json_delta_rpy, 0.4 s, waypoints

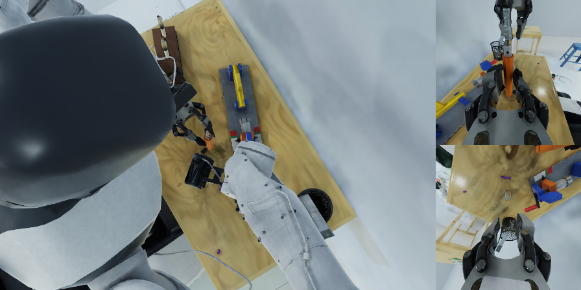R 263 -136 156, 1 1 -100, 76 65 1, 33. L 244 2 120, 26 -97 0, -97 -26 -1, 18. Camera 155 -197 1359, 8 14 -99, 86 -51 0

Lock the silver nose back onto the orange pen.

{"right": {"position": {"x": -0.9, "y": 1.0, "z": -112.4}, "rotation": {"roll": -0.1, "pitch": 0.5, "yaw": 19.1}}, "left": {"rotation": {"roll": 0.1, "pitch": 0.0, "yaw": 0.0}, "grip": 0.00}}
